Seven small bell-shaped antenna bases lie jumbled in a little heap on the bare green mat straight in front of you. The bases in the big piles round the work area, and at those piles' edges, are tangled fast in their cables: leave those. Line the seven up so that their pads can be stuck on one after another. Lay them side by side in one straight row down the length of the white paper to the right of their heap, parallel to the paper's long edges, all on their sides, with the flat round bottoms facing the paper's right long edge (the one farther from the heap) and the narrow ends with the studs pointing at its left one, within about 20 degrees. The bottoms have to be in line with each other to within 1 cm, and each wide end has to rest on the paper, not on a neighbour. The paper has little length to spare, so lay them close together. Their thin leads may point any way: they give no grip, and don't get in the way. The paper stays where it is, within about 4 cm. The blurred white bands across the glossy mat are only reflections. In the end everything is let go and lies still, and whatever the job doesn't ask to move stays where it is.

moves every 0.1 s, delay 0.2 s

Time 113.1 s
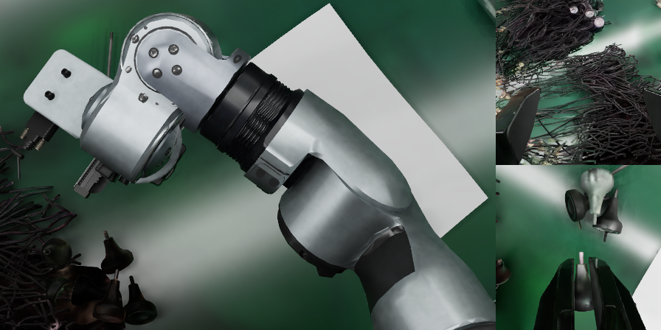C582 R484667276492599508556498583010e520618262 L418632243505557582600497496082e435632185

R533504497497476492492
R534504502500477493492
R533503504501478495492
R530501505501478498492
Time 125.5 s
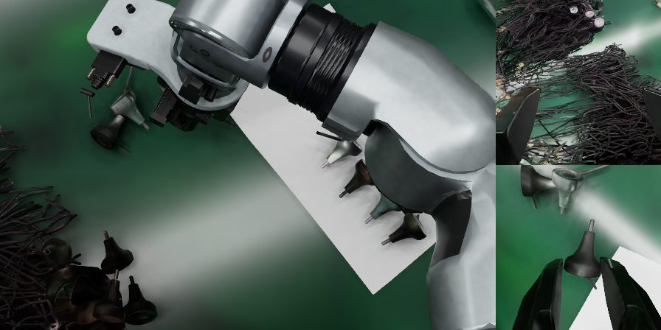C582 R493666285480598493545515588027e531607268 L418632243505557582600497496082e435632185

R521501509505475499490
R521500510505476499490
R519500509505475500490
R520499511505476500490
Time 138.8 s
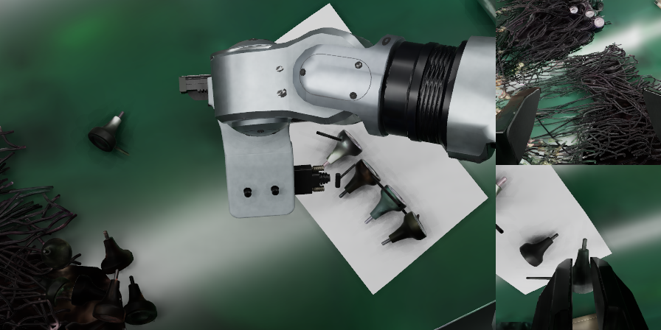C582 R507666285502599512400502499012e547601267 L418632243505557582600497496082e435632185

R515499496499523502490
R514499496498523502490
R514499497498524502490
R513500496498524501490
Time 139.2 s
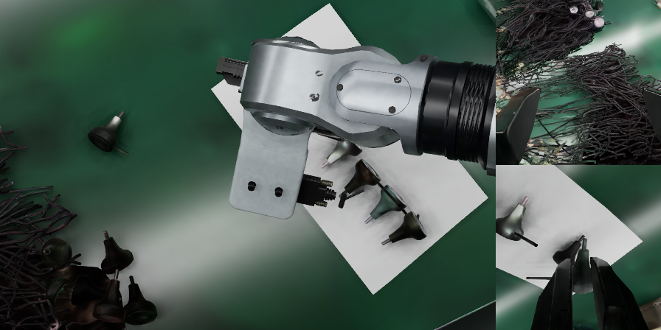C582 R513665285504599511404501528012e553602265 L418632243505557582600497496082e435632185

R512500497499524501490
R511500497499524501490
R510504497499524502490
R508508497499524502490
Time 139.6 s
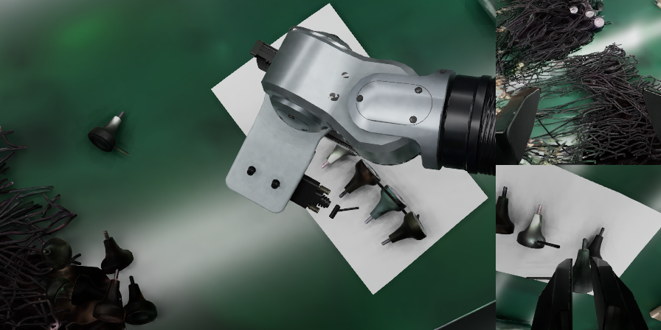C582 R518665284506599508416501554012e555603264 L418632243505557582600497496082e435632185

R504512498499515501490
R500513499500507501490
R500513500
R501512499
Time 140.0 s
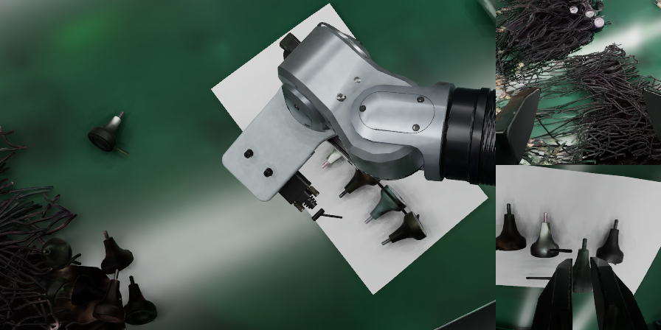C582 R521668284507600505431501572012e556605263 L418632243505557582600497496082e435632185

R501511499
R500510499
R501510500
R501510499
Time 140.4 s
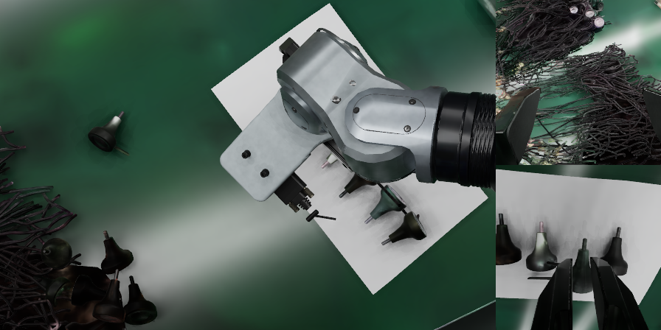C582 R520671284507600505433501574012e555607263 L418632243505557582600497496082e435632185

R501507499
R500504499
R500503499
R500503499
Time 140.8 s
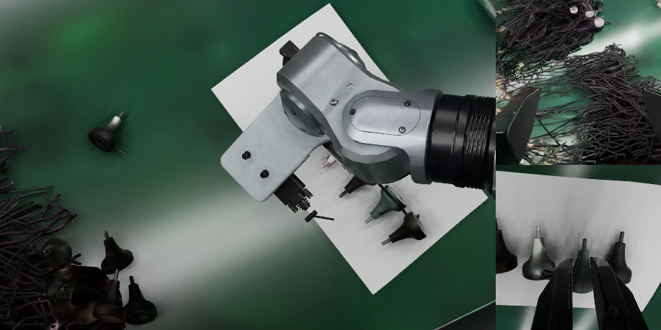C582 R521673284507600505433501574012e555608263 L418632243505557582600497496082e435632185

R500502499
R501502499
R500502499
hold
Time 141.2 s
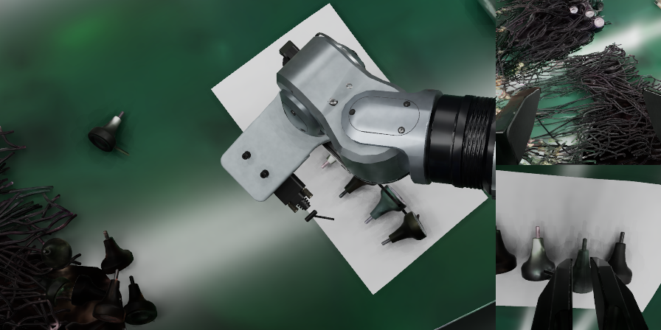C582 R521674284507600505433501574012e555609263 L418632243505557582600497496082e435632185

hold
hold
hold
R499501499
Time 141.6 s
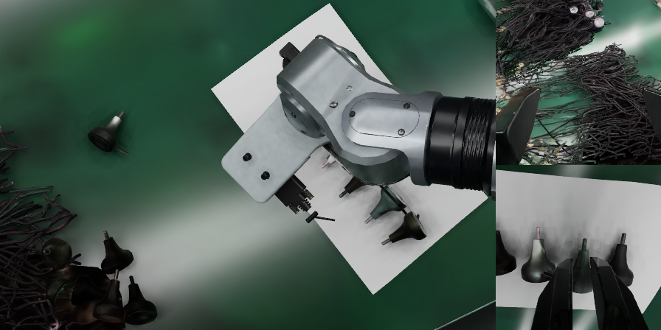C582 R521674284507600505432501574012e555609263 L418632243505557582600497496082e435632185

R499502499
R500502499500500500514
R501501500500500500510
R501500500500500500507
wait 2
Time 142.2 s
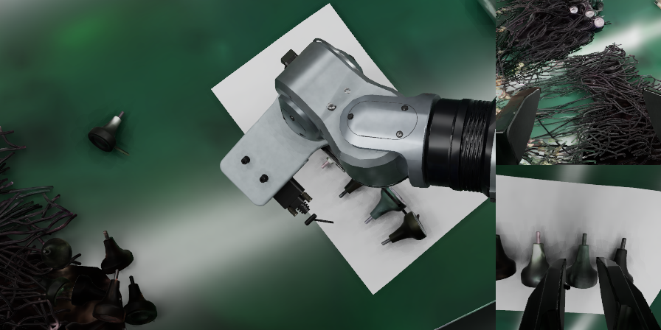C582 R520675283506600505432501573021e555609263 L418632243505557582600497496082e435632185

hold
R501494500
R500488500
R499485500
R497484500
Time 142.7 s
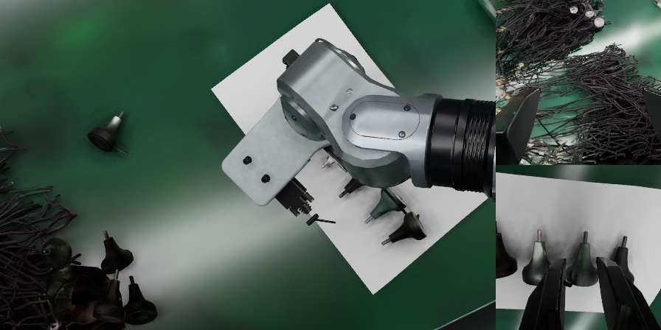C582 R521674283507600505432501573021e555609263 L418632243505557582600497496082e435632185

R482488500500498502500
R467492500500495504500
R464495501500494504500
R464496502501495504500
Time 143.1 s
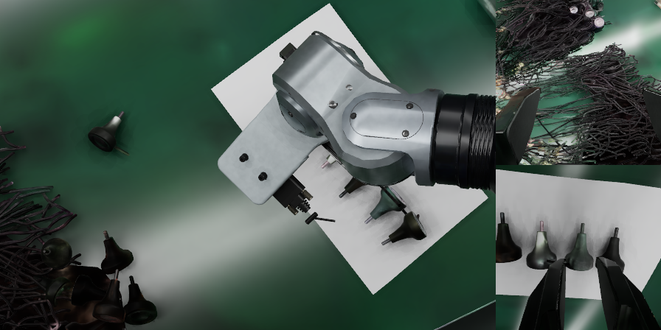C582 R518670283506600506430500571021e554607264 L418632243505557582600497496082e435632185

R462495502501494504500
R464495502501494504500
R466496504502495503500
R463496504502494504500
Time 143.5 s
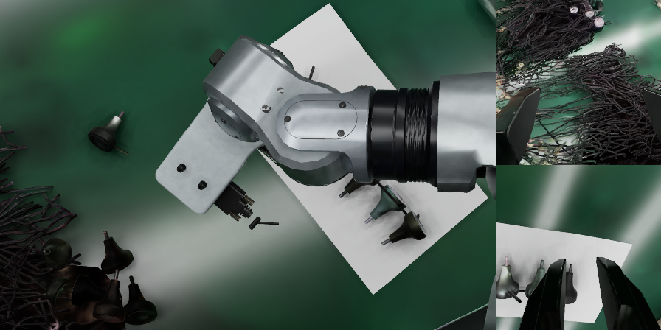C582 R504669282500600506424496565021e545609266 L418632243505557582600497496082e435632185

R467496504501495503500
R468497504501494503500
R469497504501495504500
R470497503501495504500
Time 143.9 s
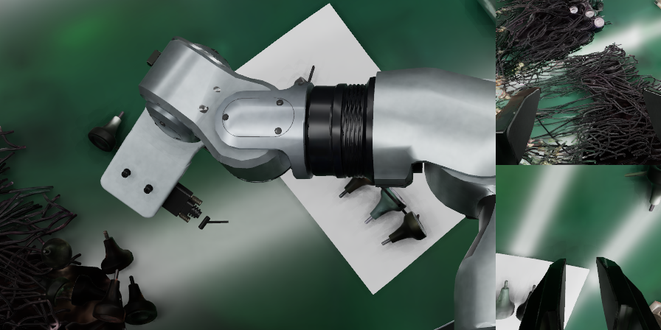C582 R492669283497600507420493559021e537610267 L418632243505557582600497496082e435632185

R479496504501497503500
R482496503501497503500
R483496502500497503500
R483496502500497503500
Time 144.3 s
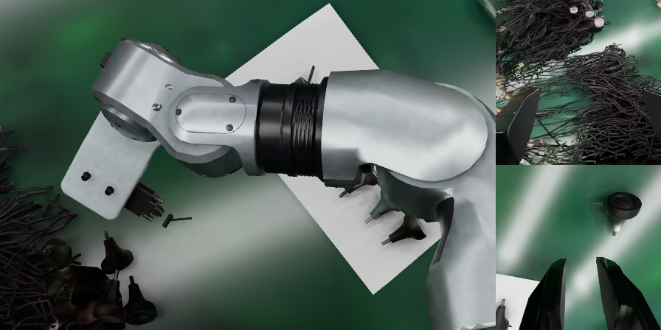C582 R484669283493600507417491554021e530611267 L418632243505557582600497496082e435632185

R485495502500498503500
R487495502
R488495501500498502500
R488496501
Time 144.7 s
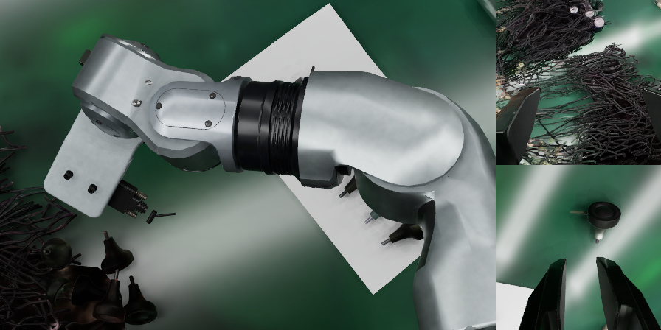C582 R480669284491599507415489552021e527611266 L418632243505557582600497496082e435632185

R488496500500498502500
R490496501
R493496501
R494496500
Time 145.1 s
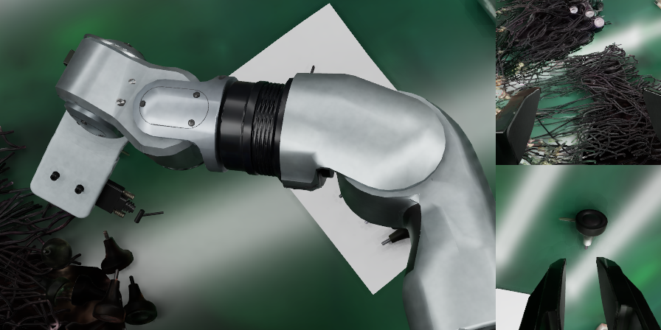C582 R477669284490599507414488550021e524611266 L418632243505557582600497496082e435632185

R495495500
R495495500
R496497499
R498498500
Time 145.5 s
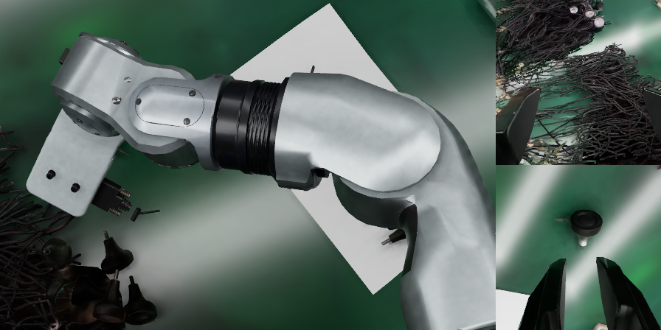C582 R476668284490599507414488549021e524611266 L418632243505557582600497496082e435632185

hold
hold
hold
hold
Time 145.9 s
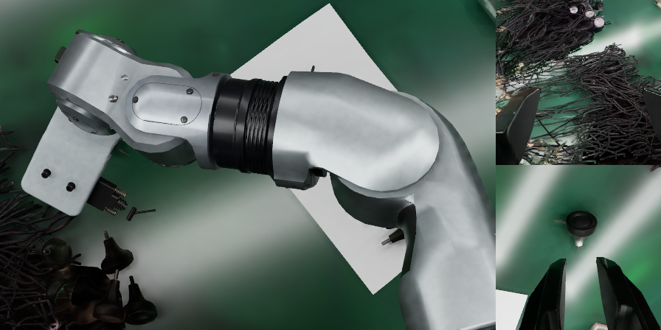C582 R475668284489599507414487549021e523611265 L418632243505557582600497496082e435632185

R498513500
R496526501
R498528502
R503524505
R504515505
R504511503
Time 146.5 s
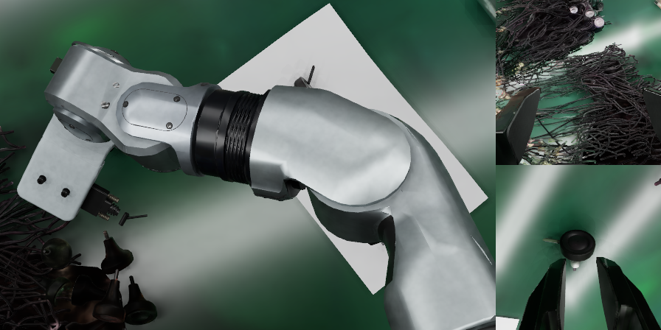C582 R473674283487599506414486550021e520613264 L418632243505557582600497496082e435632185

R504507502501500499485
R504505501501500499485
R504504500501499499494
R504504500
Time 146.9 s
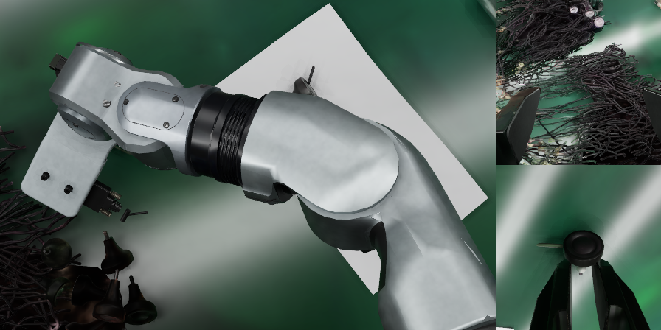C582 R473676284487599506415486550012e519615263 L418632243505557582600497496082e435632185

R504504500
R504504500
R504496500
R503489499
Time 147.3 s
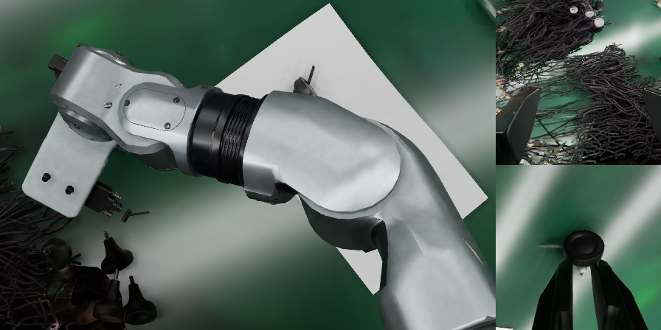C582 R473676284487599507414485549011e519614263 L418632243505557582600497496082e435632185

R503477499
R498466499
R495473498
R495486496
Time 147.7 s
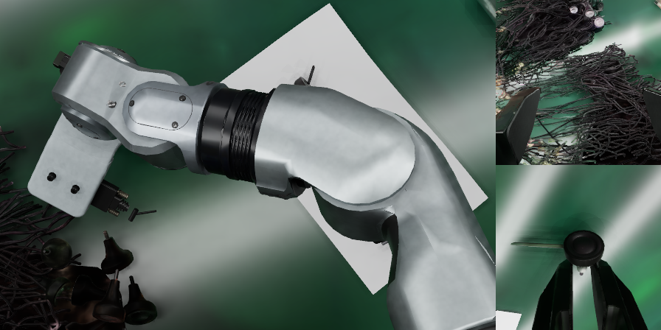C582 R475673285490599508414487549011e521613264 L418632243505557582600497496082e435632185

R496495497
R496495499
R497495500
R497495500
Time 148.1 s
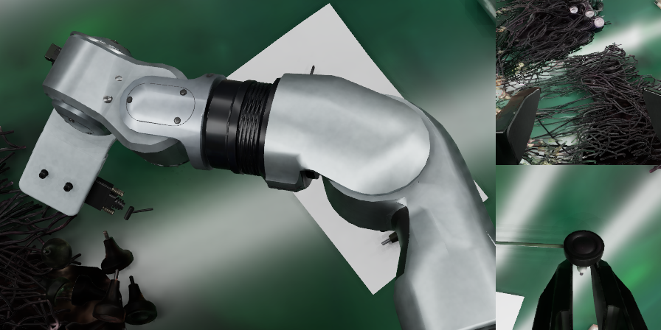C582 R475669284490599508413487548011e522611265 L418632243505557582600497496082e435632185

R497496500
R498498500
hold
hold
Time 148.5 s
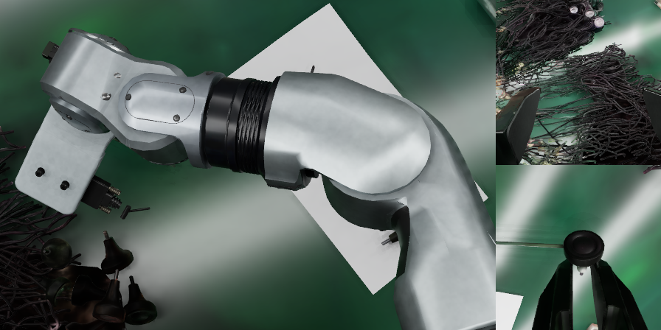C582 R474668284489599507414487549011e522610265 L418632243505557582600497496082e435632185

hold
R505499502500492499490
R510498504501484498490
R514498506502478498490
R515500504502475497490
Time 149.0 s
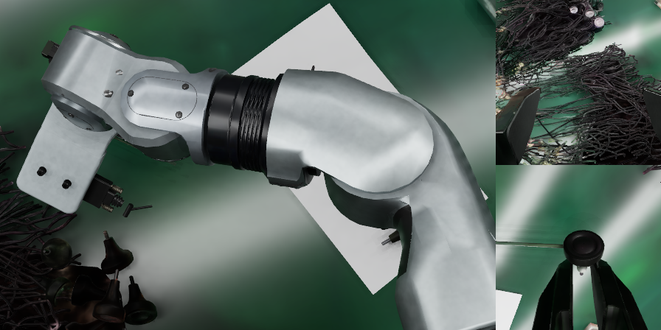C582 R475667285488599506412486545011e523610266 L418632243505557582600497496082e435632185

R515501504502475497490
R515501505503475497490
R515501505503475498490
R515501505503475498490
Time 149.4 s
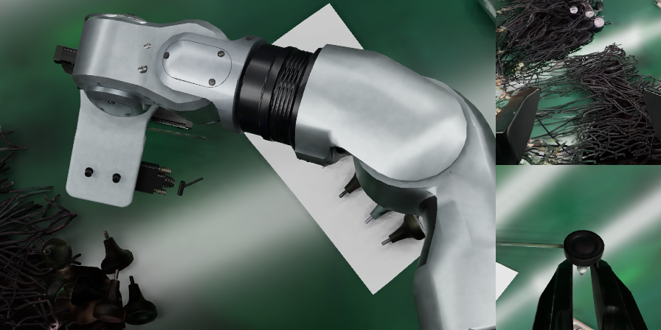C582 R479666286488599504403488519011e527607267 L418632243505557582600497496082e435632185

R515501505503476498490
R516502505503476497491
R517502506503476497490
R518502506503476497490
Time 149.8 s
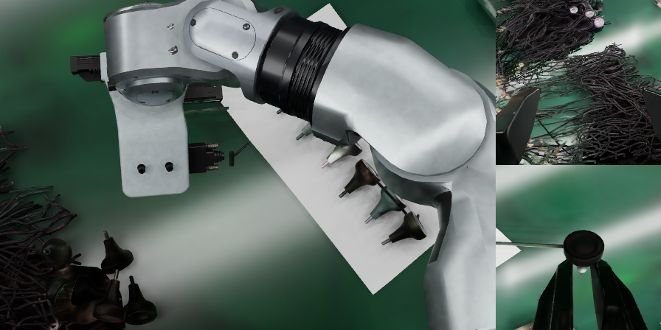C582 R483666287488599504401488490011e529605268 L418632243505557582600497496082e435632185

R518502506503476498491
R518502506503476498491
R519502506503477497491
R519502506503477497490
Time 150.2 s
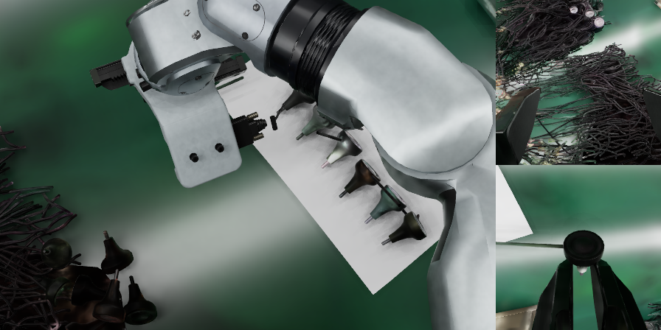C582 R487665289486599503409489461011e529602269 L418632243505557582600497496082e435632185

R520503506503477497491
R519503506503477498491
R519503506504476498491
R518503506504476498490
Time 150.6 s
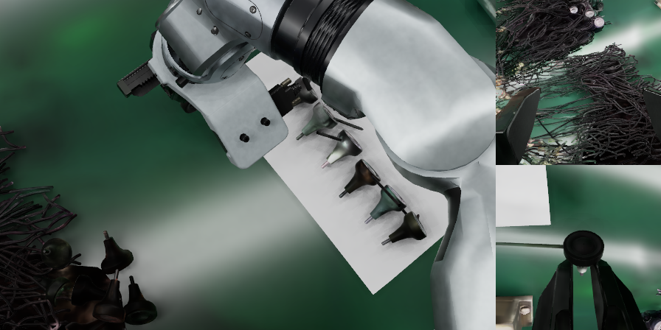C582 R491665290485599502423489437011e529599269 L418632243505557582600497496082e435632185

R517503506504476498491
R516503506504476498490
R517502507504476499491
R516502506504476499490
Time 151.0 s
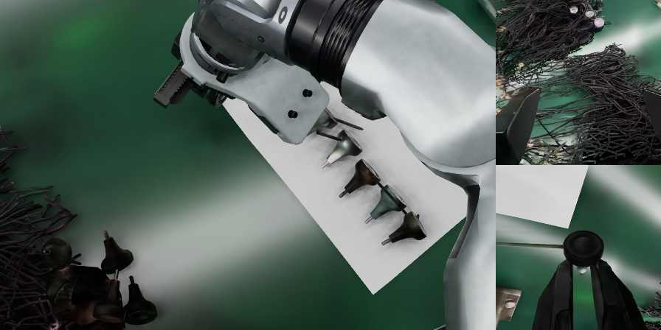C582 R496665291484599500444491417011e532597269 L418632243505557582600497496082e435632185

R516503506504476499490
R514503505503476500490
R515502506503476500490
R514502506503475500490
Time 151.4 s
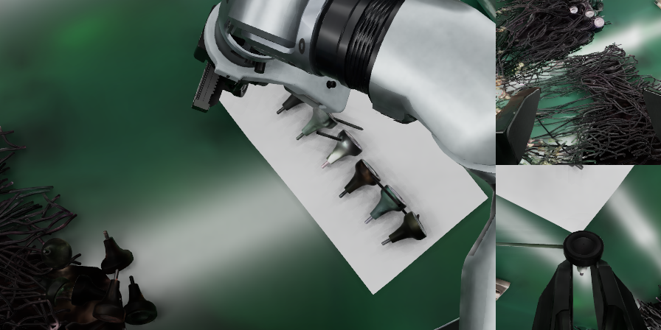C582 R499665292482598498470493405011e535594269 L418632243505557582600497496082e435632185

R514502505503475500490
R514502505503475500490
R514503504502476500490
R517505504502477500490
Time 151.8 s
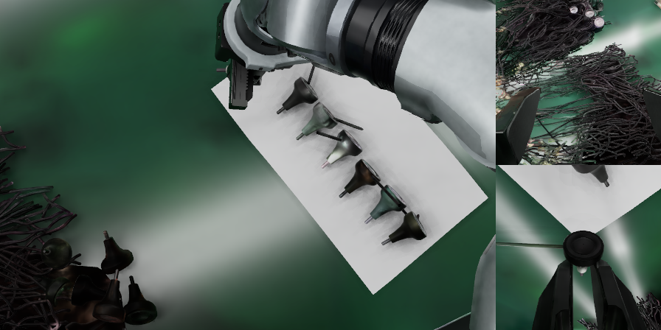C582 R502664293480598495499495400011e538593269 L418632243505557582600497496082e435632185

R516504505502477500490
R516503506502477500490
R514503506501476500490
R515502507502476500490
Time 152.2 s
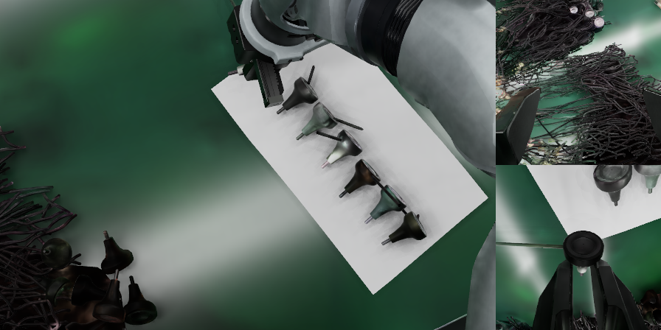C582 R505665293478597490527496404011e536590269 L418632243505557582600497496082e435632185

R513505506502476501490
R515510505502477500490
R513514505502485499490
R510513506502493498490
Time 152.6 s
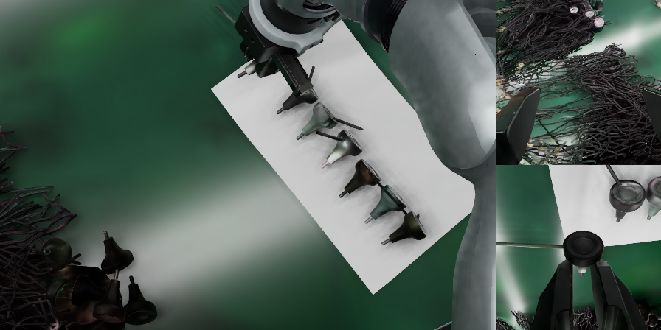C582 R506666294478596484554498416011e534593269 L418632243505557582600497496082e435632185

R509512506502498497490
R508511506502500497490
R508510505502500497490
R508509505
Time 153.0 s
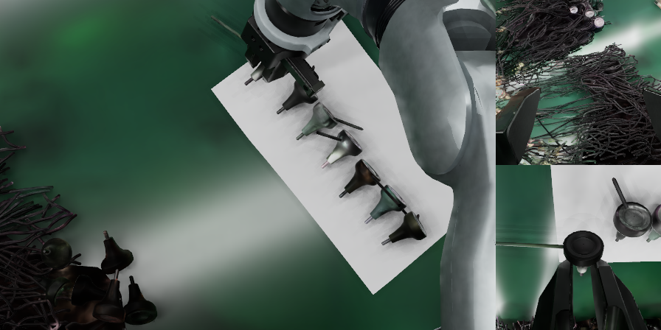C582 R507670294479596482562499422011e533599269 L418632243505557582600497496082e435632185

R507509504
R506509504
R506506504
R506503505
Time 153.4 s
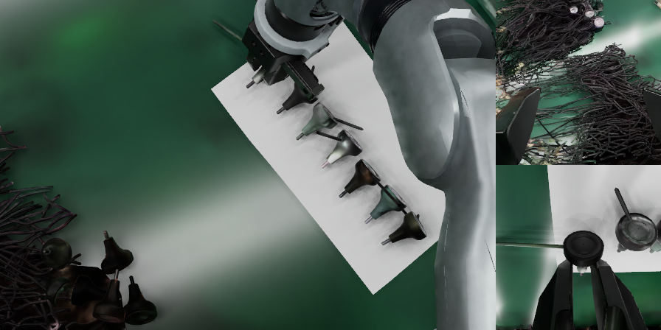C582 R508673294480596482562498422011e532602269 L418632243505557582600497496082e435632185

R506502505
R506502504
R506502504
R506501503
